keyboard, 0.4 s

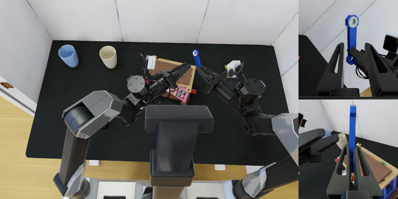R 171 649 390, -67 2 74, 71 33 63, 8. L 117 637 391, 82 -23 53, 19 -75 -63, 31. Camera 968, -1 92 39, 100 1 0

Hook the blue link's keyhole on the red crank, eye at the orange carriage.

R> f1 s1 x8 L> d21 r4 w13 j1
